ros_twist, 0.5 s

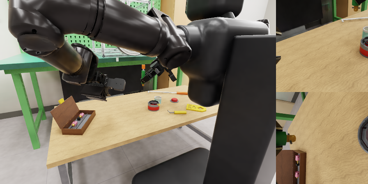R 436 67 -109, 32 69 -65, -91 42 0, 22. L 389 312 -134, 66 -49 -57, -41 40 -82, 31. Camera -348 493 120, 85 -42 -33, -44 -90 0

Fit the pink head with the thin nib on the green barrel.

right_twist: {linear: {x: 0.000, y: 0.000, z: 0.000}, angular: {x: 0.00, y: 0.00, z: 0.00}}
right_gripper: {position: 0.009}
left_twist: {linear: {x: -0.020, y: 0.160, z: -0.062}, angular: {x: -0.44, y: 0.79, z: 1.00}}
left_gripper: {position: 0.030}
